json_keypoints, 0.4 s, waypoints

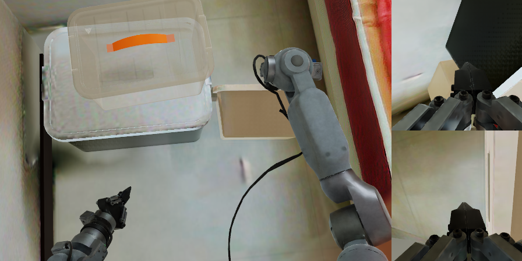R 628 -258 198, 37 0 -93, -92 14 -37, 0. L 335 157 214, 65 -37 -66, 76 34 56, 0. Camera 147 0 1337, 28 -3 -96, -11 -99 0
{"right": {"points": [583.1, -257.0, 309.1, 637.0, -258.9, 201.4, 618.6, -256.2, 194.0]}, "left": {"points": [256.8, 201.8, 293.1, 342.9, 160.5, 219.8, 327.8, 153.8, 208.5]}}

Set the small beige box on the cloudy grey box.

{"right": {"points": [553.8, -253.6, 292.7, 606.0, -256.0, 184.2, 587.8, -251.7, 177.2]}, "left": {"points": [268.3, 187.5, 286.4, 351.2, 143.7, 210.7, 335.5, 137.3, 200.0]}}
